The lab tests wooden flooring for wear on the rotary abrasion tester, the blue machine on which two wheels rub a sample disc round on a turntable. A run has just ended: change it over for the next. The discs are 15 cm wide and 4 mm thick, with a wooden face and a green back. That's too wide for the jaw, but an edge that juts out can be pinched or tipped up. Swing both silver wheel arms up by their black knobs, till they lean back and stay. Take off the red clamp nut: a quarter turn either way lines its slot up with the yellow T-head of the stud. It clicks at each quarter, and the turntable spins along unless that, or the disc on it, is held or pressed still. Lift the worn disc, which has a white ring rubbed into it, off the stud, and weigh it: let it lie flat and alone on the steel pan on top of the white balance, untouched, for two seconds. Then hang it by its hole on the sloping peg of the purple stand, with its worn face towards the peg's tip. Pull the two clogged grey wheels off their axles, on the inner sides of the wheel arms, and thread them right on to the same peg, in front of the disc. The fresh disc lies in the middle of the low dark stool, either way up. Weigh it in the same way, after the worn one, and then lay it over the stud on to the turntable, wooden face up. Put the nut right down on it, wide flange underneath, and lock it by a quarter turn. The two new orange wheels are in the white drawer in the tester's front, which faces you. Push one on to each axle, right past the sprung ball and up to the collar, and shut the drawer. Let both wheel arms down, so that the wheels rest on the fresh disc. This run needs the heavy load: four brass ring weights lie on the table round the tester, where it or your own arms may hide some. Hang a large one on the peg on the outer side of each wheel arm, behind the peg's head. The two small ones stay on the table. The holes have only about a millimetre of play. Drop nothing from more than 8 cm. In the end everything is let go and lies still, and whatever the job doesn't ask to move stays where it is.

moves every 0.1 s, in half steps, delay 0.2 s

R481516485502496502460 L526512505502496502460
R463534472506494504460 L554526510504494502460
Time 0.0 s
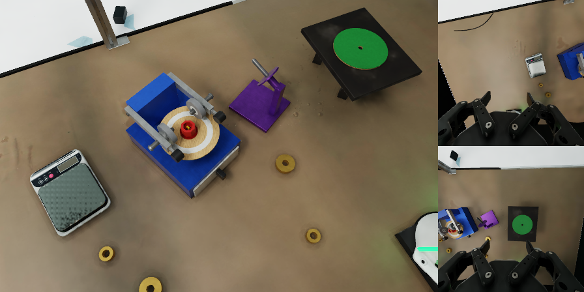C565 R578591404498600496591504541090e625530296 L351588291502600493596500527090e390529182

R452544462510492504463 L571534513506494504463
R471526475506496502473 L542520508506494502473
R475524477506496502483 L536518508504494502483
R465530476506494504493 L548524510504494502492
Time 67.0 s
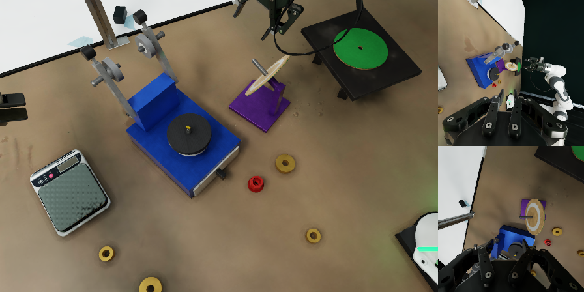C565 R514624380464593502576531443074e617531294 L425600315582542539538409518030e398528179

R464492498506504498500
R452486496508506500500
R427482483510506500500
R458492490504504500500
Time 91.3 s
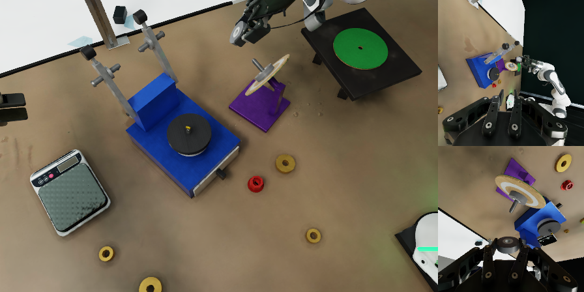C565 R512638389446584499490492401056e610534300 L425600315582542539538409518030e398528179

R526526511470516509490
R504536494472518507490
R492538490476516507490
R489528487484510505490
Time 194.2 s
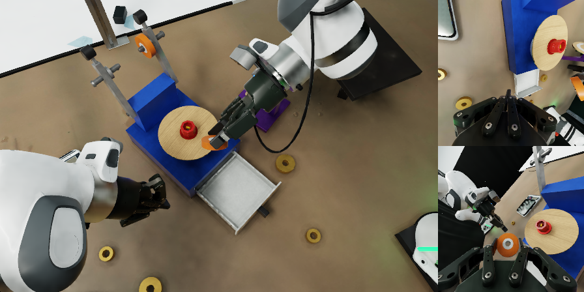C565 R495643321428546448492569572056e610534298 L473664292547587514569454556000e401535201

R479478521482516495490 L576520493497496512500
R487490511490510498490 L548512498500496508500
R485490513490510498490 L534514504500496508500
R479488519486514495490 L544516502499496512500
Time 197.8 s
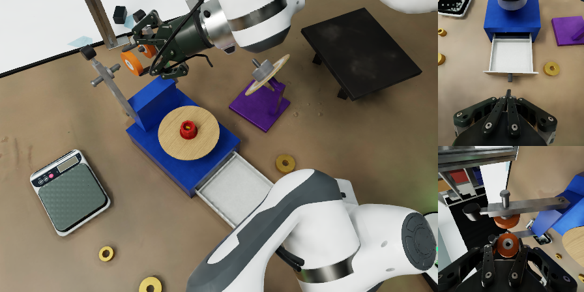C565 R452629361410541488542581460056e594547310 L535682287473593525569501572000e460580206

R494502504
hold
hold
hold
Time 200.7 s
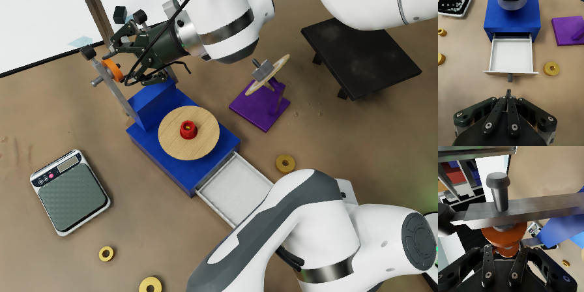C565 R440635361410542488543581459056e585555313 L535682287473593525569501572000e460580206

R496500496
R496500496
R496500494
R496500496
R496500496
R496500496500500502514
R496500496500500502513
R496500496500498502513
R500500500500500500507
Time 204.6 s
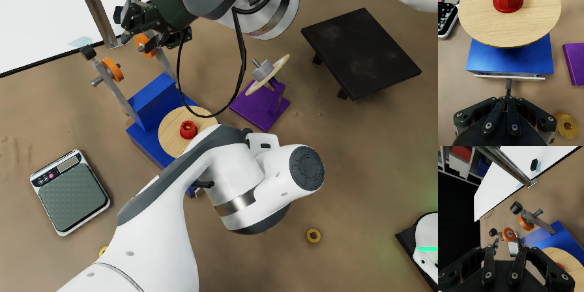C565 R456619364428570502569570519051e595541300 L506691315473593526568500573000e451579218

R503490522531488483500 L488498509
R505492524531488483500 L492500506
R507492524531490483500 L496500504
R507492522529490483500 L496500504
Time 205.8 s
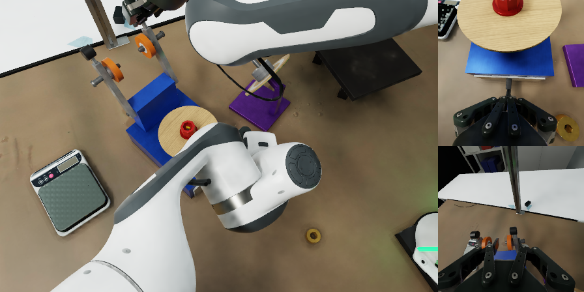C565 R461614377449579535572516568051e592541295 L505691315473593526569500573000e450579218

R501496514518494491500 L496500504
R499496514514496493500 L496500504
R498498506506500496500 L496500504
R498500504 L496500504
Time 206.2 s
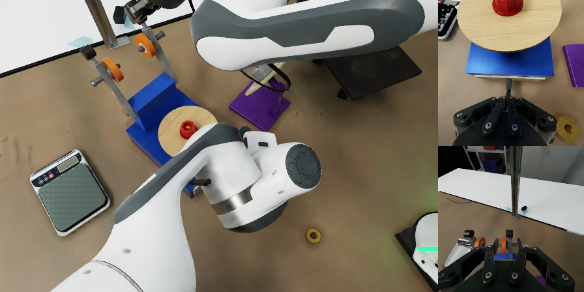C565 R462613380453577543569502573051e592541294 L505691315473593526569500573000e450579218

R498500502 L496500504
L496500504
L496500504
L496500504
L496500504
L496500504
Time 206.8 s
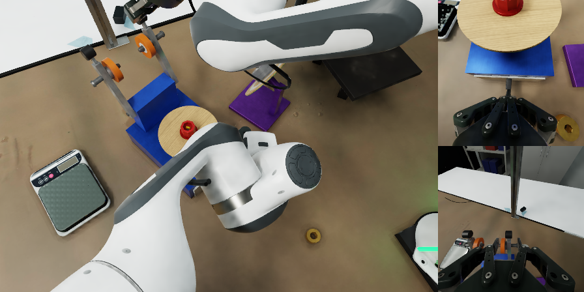C565 R461612381453577544569500573051e591541294 L505691315473593526569500573000e450579218

L496500504
L496500504
R490518510 L511486488
R479534519 L523472475
R471542525 L506462452
R471534523 L479466441
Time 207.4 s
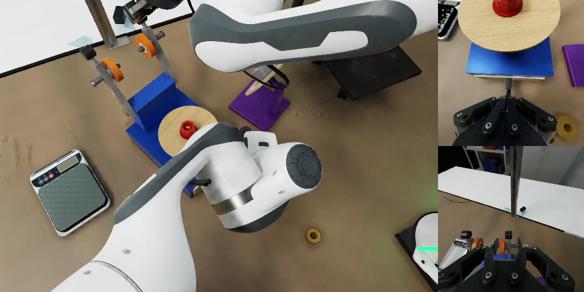C565 R460615382454577544569500572051e590543294 L506689315473593526569500573000e450577217

R483518513 L468480458
R490510508 L470480463
R494508504 L468478452
R494508502 L468476448
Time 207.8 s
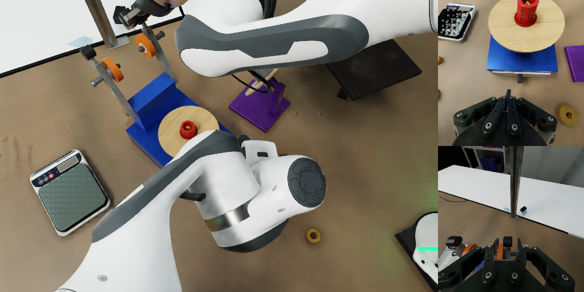C565 R456621386454577544569500572051e584548297 L503683306472593526569500573000e447566212

R496504502 L466472452
L464476452
L466478452
L466474452
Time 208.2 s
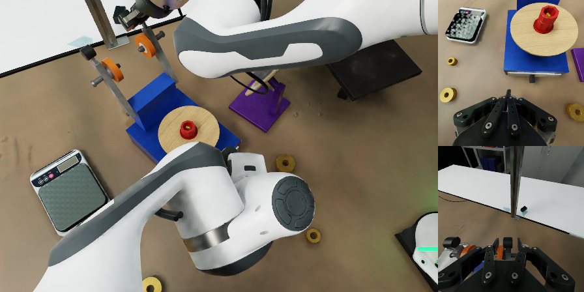C565 R455622386454577544569500572051e583549298 L495678297472593525569501573000e442556206

L464476450
L468478452
R500500500500498500460 L485486475
R500500500500498500460 L500498496
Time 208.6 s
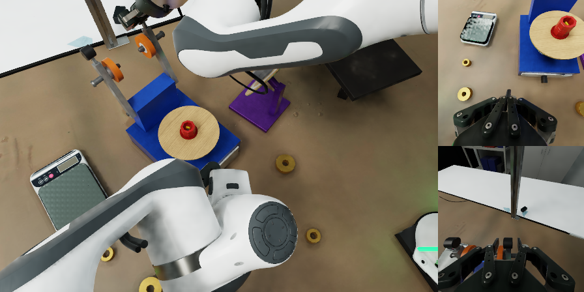C565 R455622386454577544569500572051e583549298 L487673287472593525569501573000e436547200

R500500500500500500460 L504504502
R500498498500500500463 L504502498
R500500498500500500472 L504498498
R500500498500500500477
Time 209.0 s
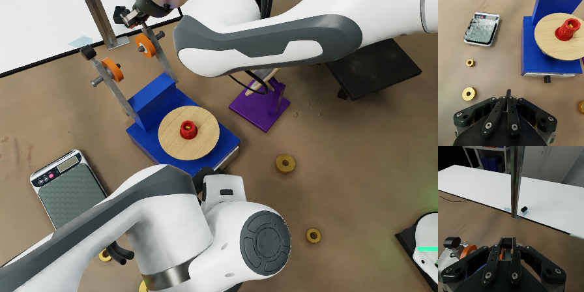C565 R455622386453577544568500573026e583549298 L486672285472593526569500573000e434545198

R500500500500500500477
R500500500500500500477
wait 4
R515492485 L481482515502500502540
R531484469496500496490 L463464530502500504540
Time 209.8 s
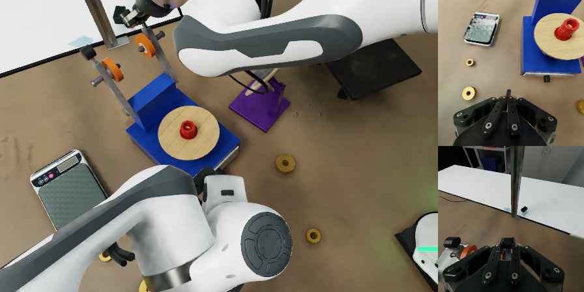C565 R455622386453577544569500573023e584548298 L486672285473593526569500573000e434544198

R542480458494500494490 L452450538504500504540
R527488473 L471470521502500502538
R523494479 L473476517502502502529
R527496473498500498490 L465470524502502504520
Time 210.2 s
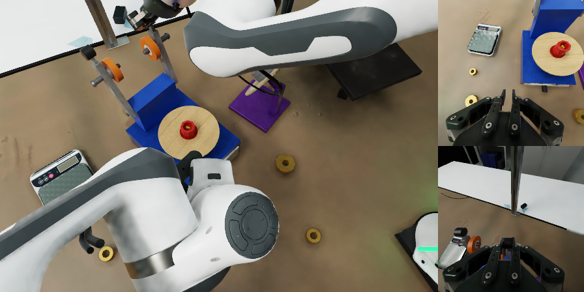C565 R461619381456579542569500573023e589543295 L479664291470591528568500573025e430542198

R542494460496500494490 L452452538504500504511
R529496471496500496490 L469470521
R523500477498500498490 L475476517502500502500
R527504473496500498490 L467470525504500504500
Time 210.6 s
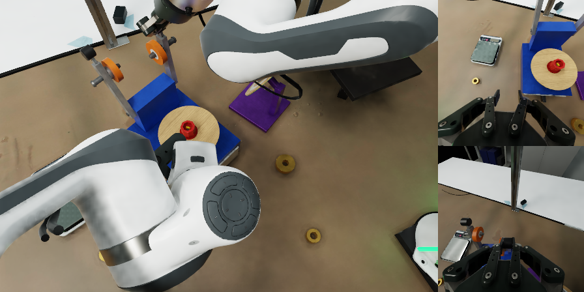C565 R468618375458581540569500573023e595539292 L472657297468590530568500573050e427540197

R542506460494500496490 L452452538504500504500
R529504471 L469470523
R523508477498500498490 L473476521502502502500
R527512475498500496490 L469470527504502504500
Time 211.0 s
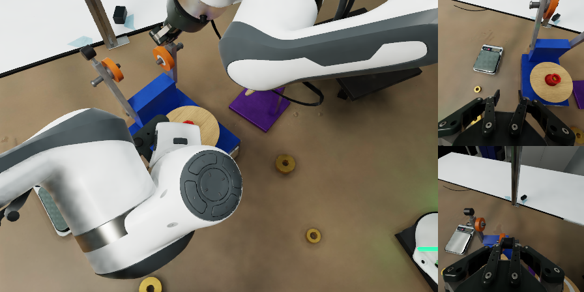C565 R474619368459583537568500573023e601535289 L465650303466588532568500573050e423538196

R540518462496500494490 L454454536504500504500
R527512473 L469468521
R521514481498500498490 L473474519502500504500
R525518477498500498490 L469470527504502504500
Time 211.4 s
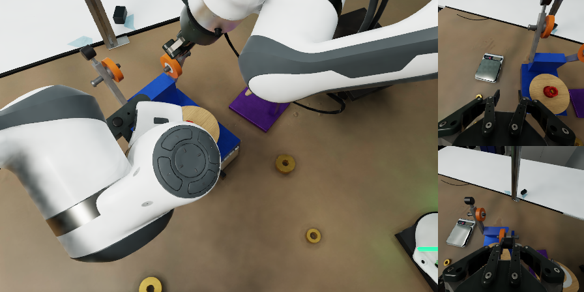C565 R480622362462585535568500573023e606533287 L457643308464587534568500573050e420537195

R536528466496500496490 L454454538504500504500
R523518479 L469470523
R517518485498500498490 L473474521502500504500
R521526481496500496490 L471470525504502504500
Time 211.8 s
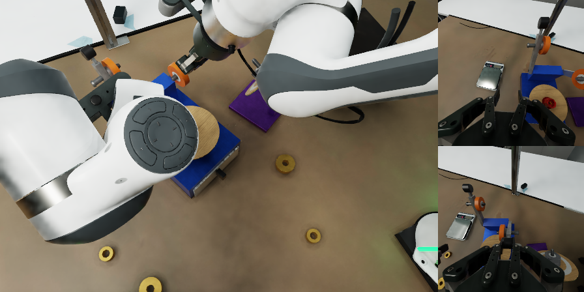C565 R486626357464587533568500573023e610531286 L450636314461585536568500573050e418536195

R531538471494500494490 L454456538504500504500
R519522483 L469472523
R513522489 L473474521502502502500
R517530485498500498490 L469468525504502504500
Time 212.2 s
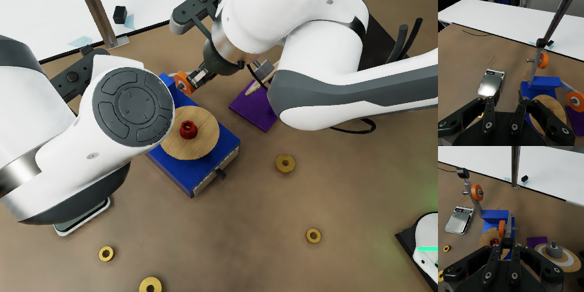C565 R491632352467589531568500573023e611531285 L443629320459583538568500573050e416535195

R525546477496500496490 L452454536504500504500
R513526489 L469472523
R510526490498500498490 L477476521502500502500
R513536489496500496490 L469468527504500504500
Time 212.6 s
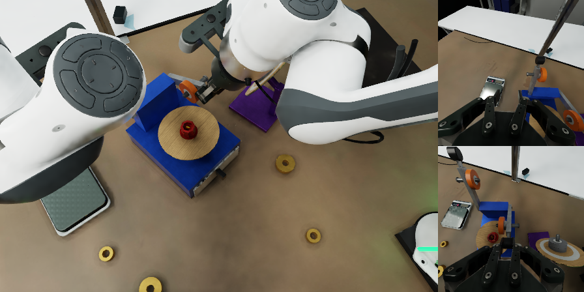C565 R495639349469590529568500573023e611531285 L435622326457581540568500573050e414535195

R517554485494500494490 L452454538504500506500
R510532492 L471472523
R504524496 L479478517502502502500
R504528496498500498490 L479478519
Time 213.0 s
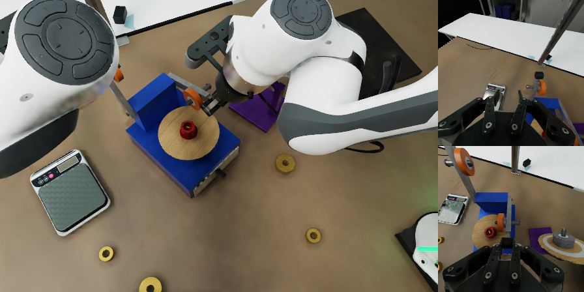C565 R497648346472592527568500573023e609531286 L428614332455579542568500573050e413535196

R506538494496500496490 L469472525502500502500
R504530496 L477478519
R502518498 L487486513500502502500
R502516498498500498490 L489490512
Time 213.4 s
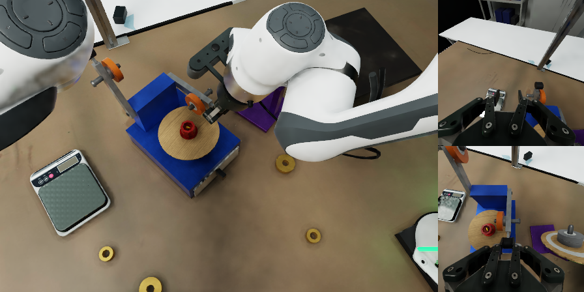C565 R498654345473593525569500573023e606532286 L423609336454577543568500573050e412535197

R502514498 L490494508
R502512500 L496498504
R502512500
R502518500
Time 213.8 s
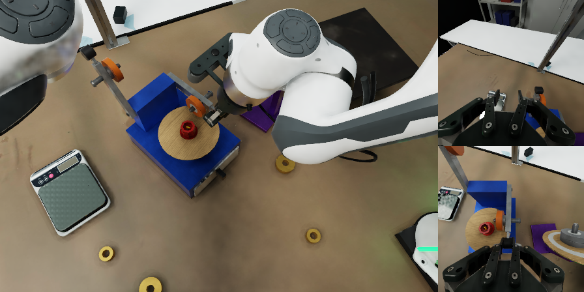C565 R499656345474593525568500573023e604533287 L420607337453577544569501573050e411535197

R502516500
R500512500
R500510500
R500510500
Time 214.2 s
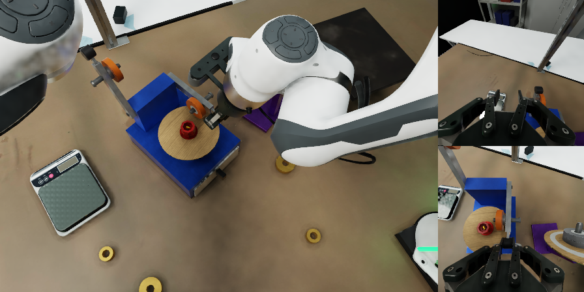C565 R499659345474593524568500573023e603534287 L421607337453577544569501573050e411535197

R500506500
hold
hold
hold
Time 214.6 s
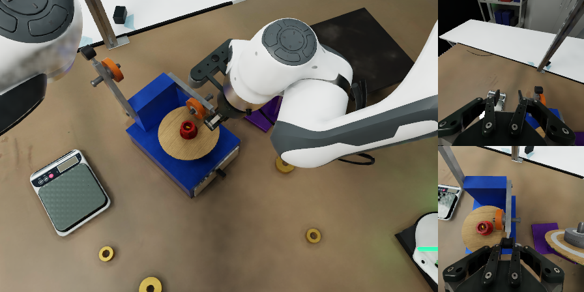C565 R499660345474593524568500573023e602534287 L421607338453577544569501572050e411535197

R500500500500500500527
R500500500500500500527
R500500500500500500527
R502500502500500500519
R502500502500500500509
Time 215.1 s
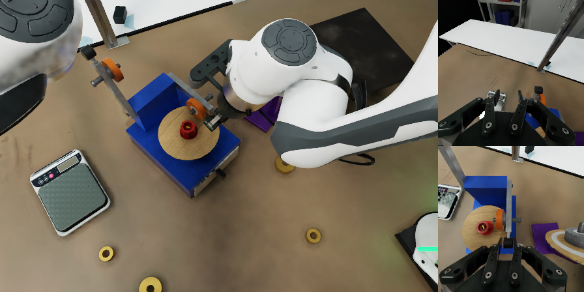C565 R499660345474593524568500573036e602534287 L421607338453577544569501572050e412535197

hold
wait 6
R508472494 L519506521
R519444487 L538510540
R521442485 L538512542
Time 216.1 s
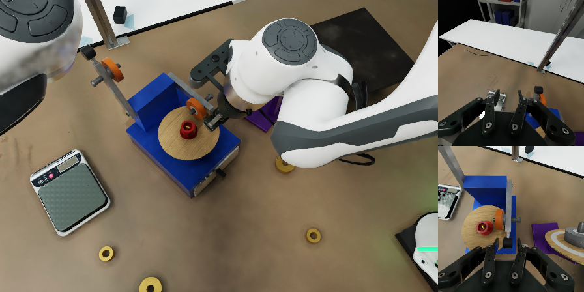C565 R499660345474593524568500573050e604534287 L421607338454577544569500572050e412536198

R536474492500486496500 L536510538
R548502498500474492500 L538506542502498500500
R542502500500482496500 L532506536
R542492498500480496500 L534512536
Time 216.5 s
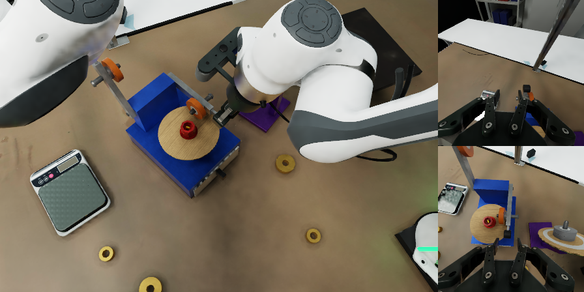C565 R505651342475594523563498578050e613530285 L429610347454577544569500572050e418541206

R552502496500472492500 L538506542
R546504502498480494500 L532504536
R548498500500476496500 L515506515
R556502497500466492500 L498496498
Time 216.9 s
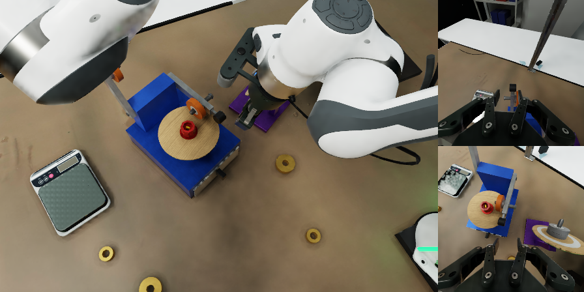C565 R515651342475595518549496587050e620528284 L437612355453576544569500573050e423549213

R568502499498468492500 L496492496
R556498501498474492500
R540500498500480494500
R522502499500490498500
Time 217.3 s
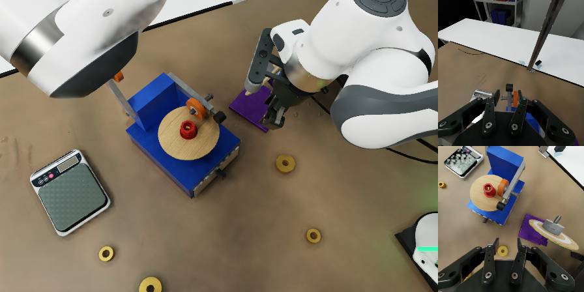C565 R527651342477596513528494596050e628527283 L438612356453577544569500573050e424551215

R520500501500490498500
R520500501500488496500
R522500501500490496500
R518498501500492498500
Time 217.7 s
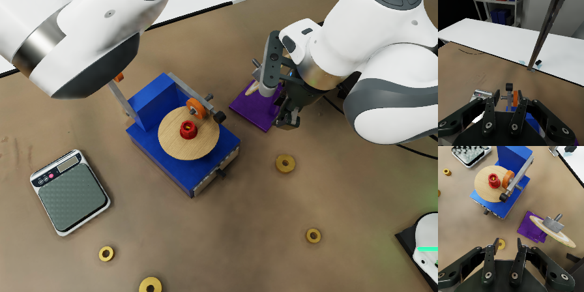C565 R533652342478597511517493598050e633527282 L438613356453577544569500573050e424551215

R516500501500492498500
R516500503500492498500
R514500503500494498500
R514500501500494498500
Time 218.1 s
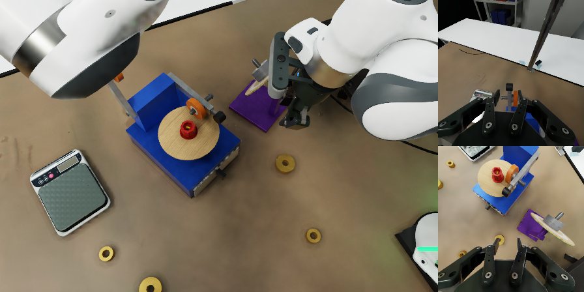C565 R536652342479597509511493599050e635527282 L438612356453577544568500573050e424551215

R510498500
R504500502
R502500502
hold
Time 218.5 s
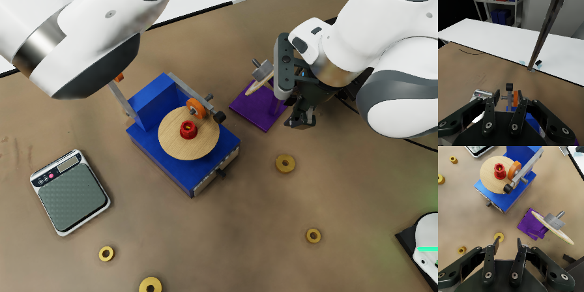C565 R538652342480598508507493599050e637527282 L438612356453576544568500573050e424551216

hold
L488518509
L477534519
L473548529
L477546529
L487528517
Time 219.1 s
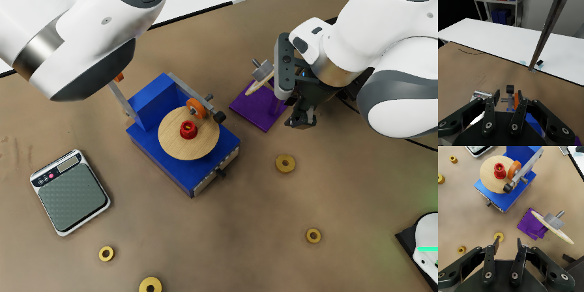C565 R539652342480598508507493599050e637527282 L435617358453576544568500573050e424552217

L491514512
L498502506500500500460
L500502504500502500460
L502502504500502500460
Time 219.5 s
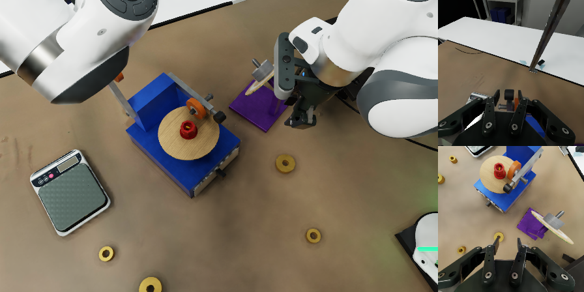C565 R539652342480598508507493599050e637527282 L432622361453576544568500573049e424554219

L502500502500500500462
L500500502500500500472
L498500500500500500477
L498500500500500500477
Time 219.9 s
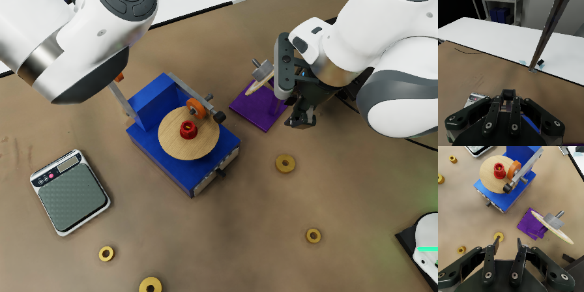C565 R539652342480598508507493599050e637527282 L432623361453576544569500572023e424554219

L498500500500500500477
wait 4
L519490481496500498490
L540480462494500494490
L544480458494500494490
L544488458494500496490
L542492460494500496490
